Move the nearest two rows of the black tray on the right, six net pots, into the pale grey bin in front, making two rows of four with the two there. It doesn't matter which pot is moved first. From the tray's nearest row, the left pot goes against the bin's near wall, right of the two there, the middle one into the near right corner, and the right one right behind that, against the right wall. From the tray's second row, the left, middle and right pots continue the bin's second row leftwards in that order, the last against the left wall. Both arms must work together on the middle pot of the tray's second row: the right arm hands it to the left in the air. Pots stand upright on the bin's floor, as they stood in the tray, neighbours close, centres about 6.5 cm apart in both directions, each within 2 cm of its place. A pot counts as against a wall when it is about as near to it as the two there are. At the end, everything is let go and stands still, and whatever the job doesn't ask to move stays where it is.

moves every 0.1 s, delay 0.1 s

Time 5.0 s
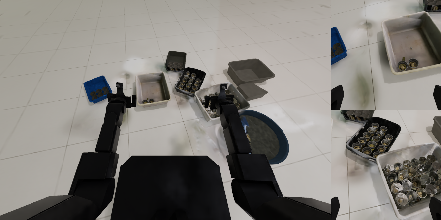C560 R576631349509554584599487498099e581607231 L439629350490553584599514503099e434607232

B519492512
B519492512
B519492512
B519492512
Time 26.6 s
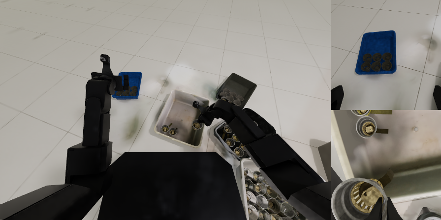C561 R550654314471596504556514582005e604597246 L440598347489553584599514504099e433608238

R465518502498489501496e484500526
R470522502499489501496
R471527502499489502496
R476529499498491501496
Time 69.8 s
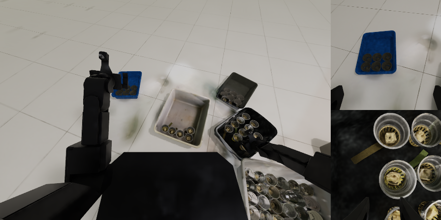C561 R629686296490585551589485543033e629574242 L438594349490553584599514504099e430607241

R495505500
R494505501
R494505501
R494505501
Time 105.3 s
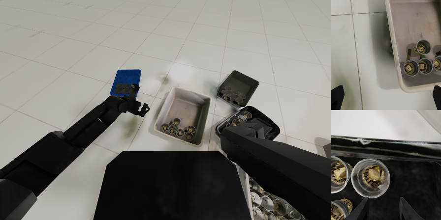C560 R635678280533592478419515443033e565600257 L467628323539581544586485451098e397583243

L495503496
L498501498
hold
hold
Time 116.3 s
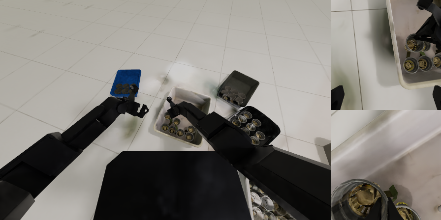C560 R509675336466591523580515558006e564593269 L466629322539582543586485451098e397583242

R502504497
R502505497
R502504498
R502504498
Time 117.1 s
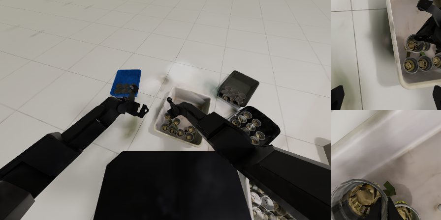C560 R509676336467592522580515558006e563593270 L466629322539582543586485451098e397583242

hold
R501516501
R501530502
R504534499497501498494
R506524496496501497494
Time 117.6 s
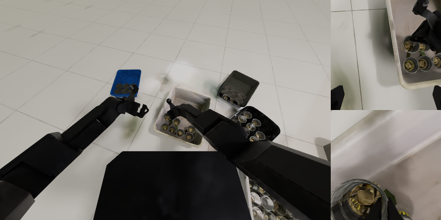C560 R508681337464590525579515559006e559590274 L466629322539582543586485451098e397583242

R510518493495501496494e482490516
R509517495e494502507
R510517495498501497494 L499502501
R501511502 L499501502
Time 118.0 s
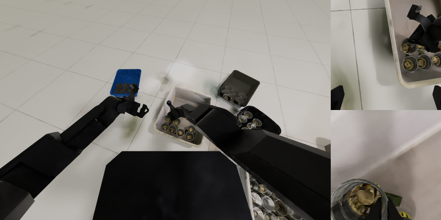C560 R509687335467592521580515558006e550583282 L466628321539582542586485451098e396583242

R498508503
R498508503 L500499502
R498507503 L500498503
R499506503 L500497503
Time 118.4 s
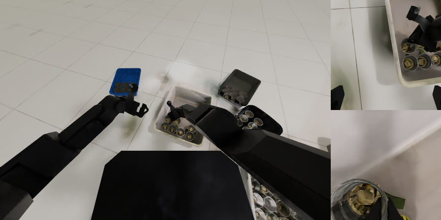C560 R509690343467592521580515558006e549586290 L465629329539582541586484451098e395586250

R499504502500500500519 L500497503
R499502501500500500519
R499501500500500500515
R502502499
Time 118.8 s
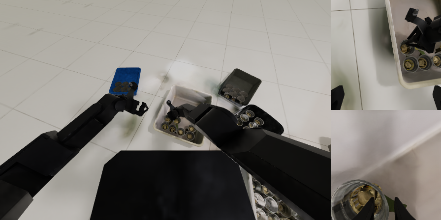C560 R509684342467592522580515558022e550581288 L466622327539582542586485450098e395580248

R503503498
R503503498
R503503498
R507491496
R511479493
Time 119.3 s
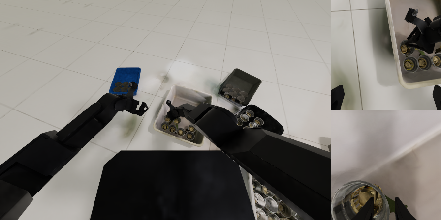C560 R508684342468593521580514558023e551582286 L466622327539582542586485451098e395580249

R512460495503503504500e561545442
R515446497503505503500e553535447
R517435501504509504500
R520432501506512504500
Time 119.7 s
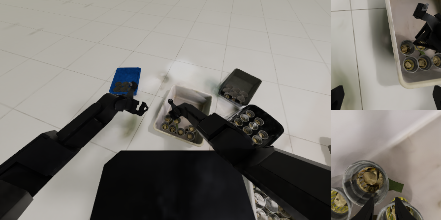C560 R512677338471594518581514556023e564593274 L466622328539582542586485451098e395580249

R532452494505513503511
R539475488504512503511
R540491487501511501506
R539497486501512500500
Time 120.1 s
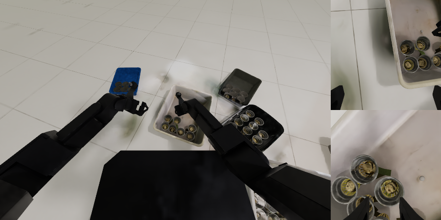C560 R522658337472592528590515541033e576599258 L466622328539582542586485451098e395580249

R539498487501514500500
R539501486500512500500
R541502485500513500500
R544501486500515500500
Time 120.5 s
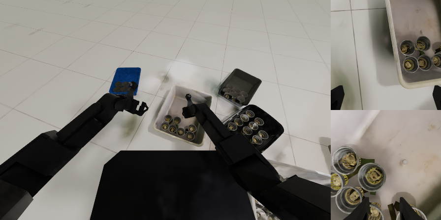C560 R535657333477592533596515525033e581601248 L466622328539582542586485451098e395580249

R537501486500512500500
R537501486500513500500
R540500486500515500500
R536500487500512499500
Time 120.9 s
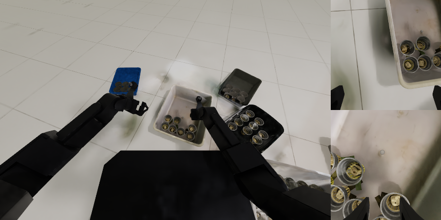C560 R547657329483592536599515506033e584602240 L466622328539582542586485451098e395580249

R537501486500512499500
R540499487500515499500
R535500487500512500500
R536501486500512499500
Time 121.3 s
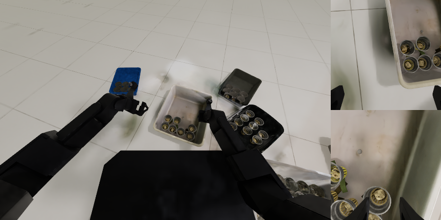C560 R559657326490592538598515488033e585603233 L466622328539582542586485451098e395580249

R541500486500515499500
R535500487500512499500
R535500486500512499500
R539499486500514499500
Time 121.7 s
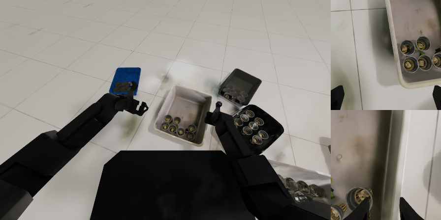C560 R570658322498592539594515470033e586603228 L466622328539582542586485451098e395580249

R536500486500512500500
R536500486500512499500e502501484
R541499485500514499500e502501484
R536499486500513500500
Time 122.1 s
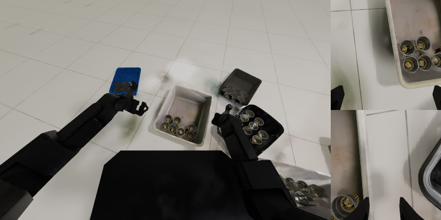C560 R583657318505592539587515454033e586603224 L466622328539582542586485451098e395580249

R534500485500512499500
R537500484500512499500
R537500483500512500500
R540501483500512499500
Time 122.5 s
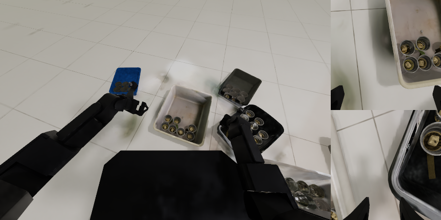C560 R595657315511592538578516440033e587603221 L466622328539582542586485451098e395580249

R544501484500512499500
R544502483499511499500
R545510484498511498500
R542515486498510499500
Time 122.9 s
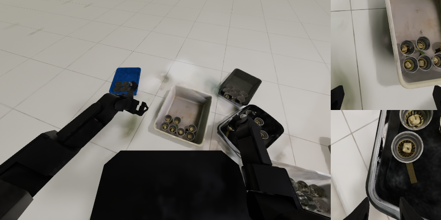C560 R607657311516591538568517429033e588603219 L466622328539582542586485451098e395580249

R538516488498509500500
R530508493499506498500
R522506502500503498500
R517509505
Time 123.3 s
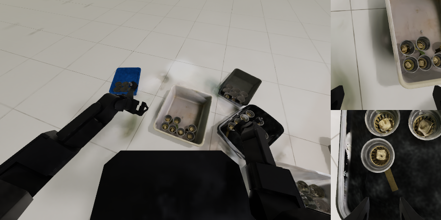C560 R617664307520592533561515422033e589602219 L466622328539582542586485451098e395580249

R518510503
R519509500
R518506500499502499500
R516504501
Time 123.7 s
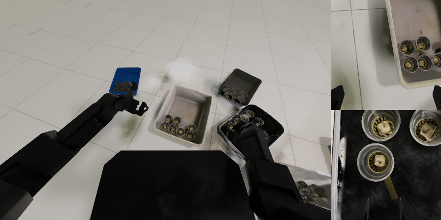C560 R619669308520592533561515422033e590602222 L466622328539582542586485451098e395580249

R515502503
R516502501501502499500
R516502501
R515502500
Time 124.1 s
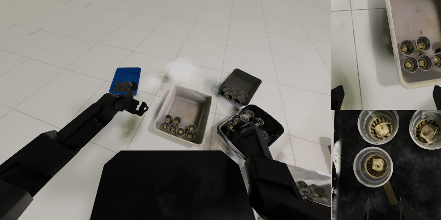C560 R620671309520592533561515422033e590602224 L466622328539582542586485451098e395580249

R513499501
R513496501
R513495501
R513495501
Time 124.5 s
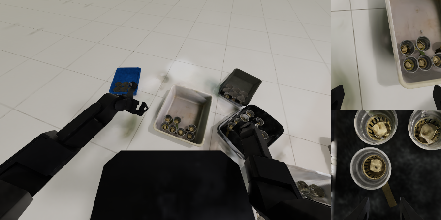C560 R621672309520592533560515422033e591602225 L466622328539582542586485451098e395580249

R512495501
R510496501
R504499500
hold
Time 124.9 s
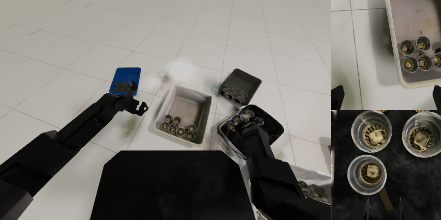C560 R624671309522592533560514421033e592601226 L466622328539582542586485451098e395580249

hold
R506512507
R511524514500501501500
R511529510498502501500
R508528503497502501500
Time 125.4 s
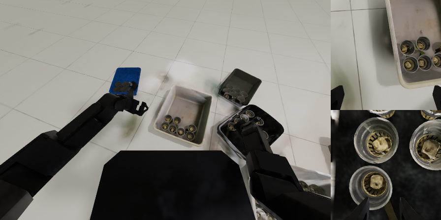C560 R627675315522591536560516422033e593600231 L466622328539582542586485451098e395580249

R504526496497501501500
R502522496497500501500
R502514498
R503509499
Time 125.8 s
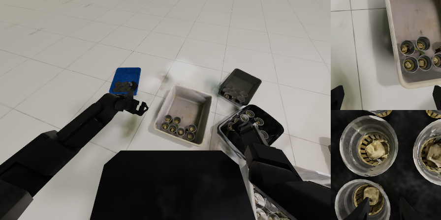C560 R628683316521592534559516421033e594599239 L466622328539582542586485451098e395580249

R501505499499500500467
R500503498499500500467
R500502499500500500481
R499502499500500500495
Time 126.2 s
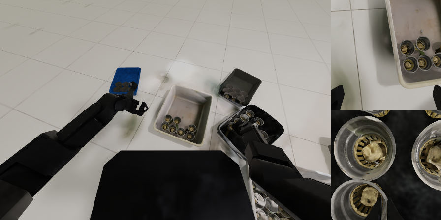C560 R629684316521592534559515421006e595598240 L466622328539582542586485451098e395580249

R499502498499500500495
R499502499499500500495
R499480500
R500458500
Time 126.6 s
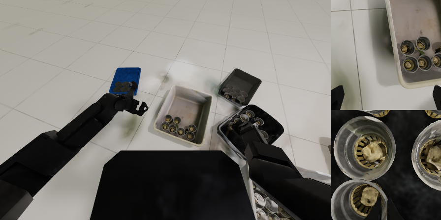C560 R629684315521593532557515419006e595598239 L466622328539582542586485451098e395580249

R501441506504493498495
R501441504504488497495
R505439503503485496495
R503439502503482497495
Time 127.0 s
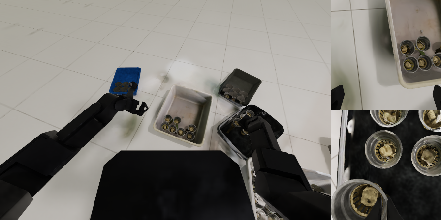C560 R628664316516593534564516425006e598598230 L466622328539582542586485451098e395580249

R496443503503480497495
R488448502502480497495
R475457503502479498495
R468464504502479499495
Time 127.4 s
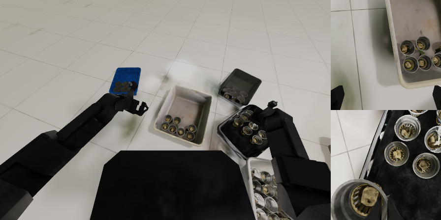C560 R626642317508592538582516445006e607593223 L466622328539582542586485451098e395580249

R464476503501480499495
R464484503500481499495
R473493499499487500495
R473495500500487500495
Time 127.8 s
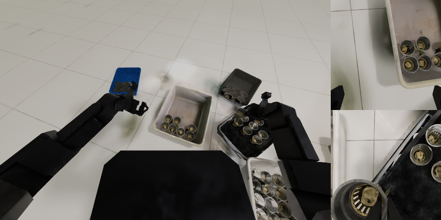C560 R614633320498592540593516468006e611590222 L466622328539582542586485451098e395580249

R467495501500483500495
R473496501500488499495
R473495502501488499495
R466493504501483500495
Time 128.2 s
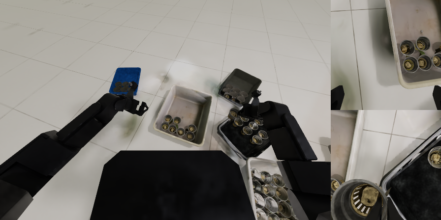C560 R603632320491592539598516486006e612589223 L466622328539582542586485451098e395580249

R474494504501487500495
R475491507502488500495e509493512
R468492506501483500495e510492516
R476492506501486498495
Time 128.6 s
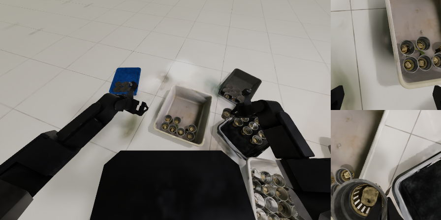C560 R593631321483592535599516505006e614588226 L466622328539582542586485451098e395580249

R474494507501488500495
R466497505501484500495
R473498505501488500495
R473499505500488501495e503496517
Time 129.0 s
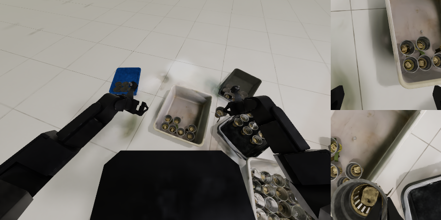C560 R582629324477592533596515525005e615586232 L466622328539582542586485451098e395580249

R464502504500484501495e501496522
R475502504500488499495
R477504504500489499495
R469508504499485500495
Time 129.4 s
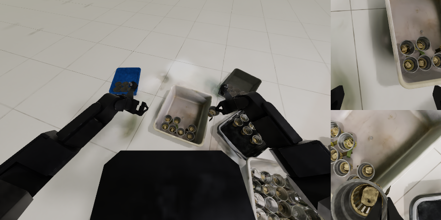C560 R571629325471592528589515542005e615585239 L466622328539582542586485451098e395580249

R470506504499488501495
R467507506500489501495
R459511504499486501495e489502525
R461511505499488502495e489501525
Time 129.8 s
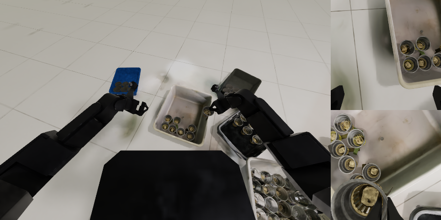C560 R562631327468592523580514558005e614584246 L466622328539582542586485451098e395580249

R464513505500488501495
R464519503499487501495
R460520503499487501495
R464524504499489501495
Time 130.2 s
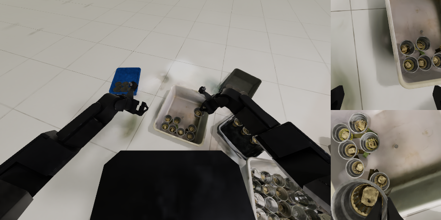C560 R552635328465592517570514570005e610584254 L466622328539582542586485451098e395580249

R470529503499489501495
R474533502498490500495
R480536501498493500495
R483537500499495501495
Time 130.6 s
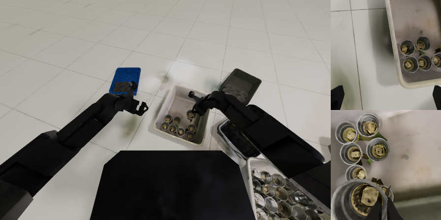C560 R541646330462592511557514581005e603585262 L466622328539582542586485451098e395580249

R488536498498496500495
R490525498497498499495
R490519500
R489517501
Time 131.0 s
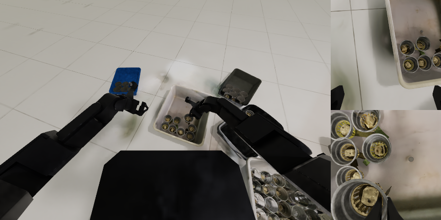C560 R540658330462592509554515583005e598586266 L466622328539582542586485451098e395580249

R489518498
R489515498
R488511499
R489509500
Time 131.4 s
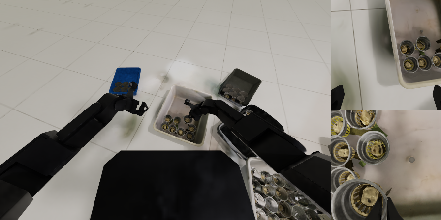C560 R540664330462592509554515583005e596586268 L466622328539582542586485451098e395580249

R489508500
R488508499
R488508500
R487507499
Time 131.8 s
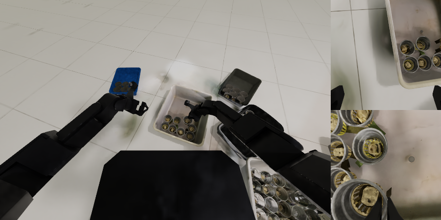C560 R540667331462592509555515582005e594586269 L466622328539582542586485451098e395580249

R488504500
R488502500
R488500500
R487500500
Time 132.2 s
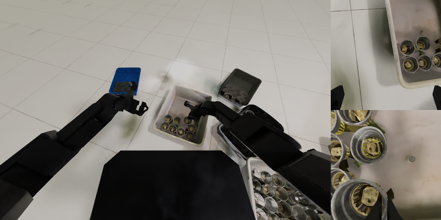C560 R541668331462592508555515582005e593586270 L466622328539582542586485451098e395580249

R487500500
R487500500
R489499500
R495500500
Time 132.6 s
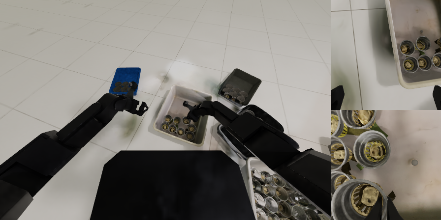C560 R538668330461592508554515583005e592586270 L466622328539582542586485451098e395580249

hold
hold
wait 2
R499516500501499501495
R499531499
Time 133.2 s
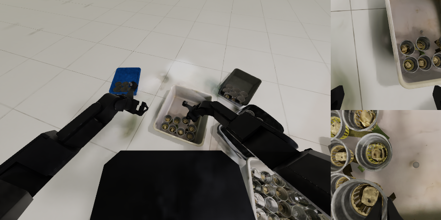C560 R537669331460591509553514584005e591586271 L466622328539582542586485451098e395580249

R501528495
R503524493497501498495
R504524498
R504523498
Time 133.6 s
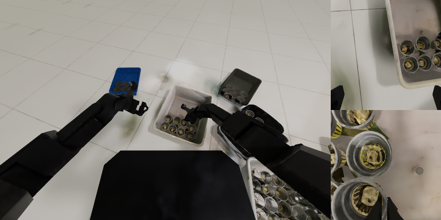C560 R536678331460591510552514585005e586586275 L466622328539582542586485451098e395580249

R503520497
R504515496
R505511496
R504506497499500499519
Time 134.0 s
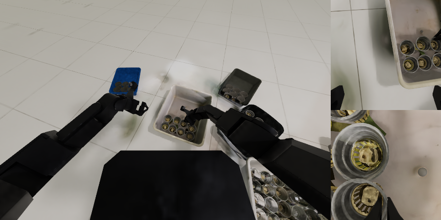C560 R536683331460591509552514584005e580585279 L466622328539582542586485451098e395580249

R501504498499500500519
R500502499499500500515
R500503498
R500503499
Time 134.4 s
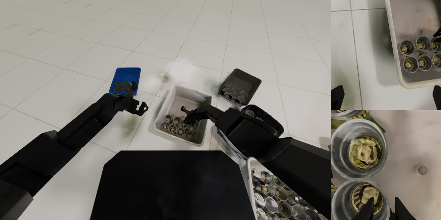C560 R537684331460591509552514584022e579584280 L466622328539582542586485451098e395580249

R501503498
R501502499
R505489498
R510477497
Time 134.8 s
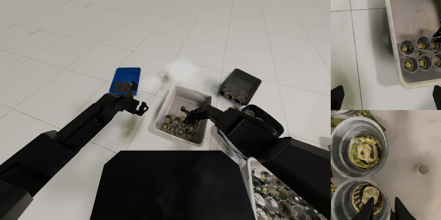C560 R537684330462592507552515584023e580584279 L466622328539582542586485451098e395580249

R512466500503501503500
R520469495
R516468494
R509464496
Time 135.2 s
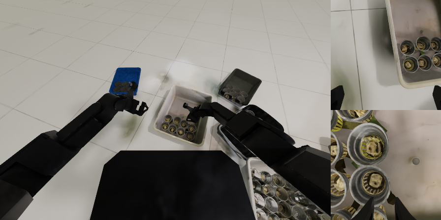C560 R540671330462592507552515584023e591585272 L466622328539582542586485451098e395580249

R510463497502500502540
R514465496502500501540
R517467495501500500540
R515467494501500500540
